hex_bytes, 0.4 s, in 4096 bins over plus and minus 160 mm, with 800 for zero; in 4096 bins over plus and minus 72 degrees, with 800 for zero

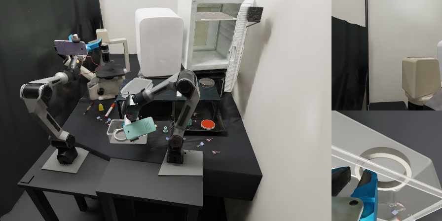R -190 761 872, -21 91 36, -87 -1 -49, 23. L -459 365 1248, 8 -39 92, 100 2 -8, 135. Camera 786, 1 58 81, 100 -1 0

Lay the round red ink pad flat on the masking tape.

6C67B65157EA80682BD2A800800800800800800000
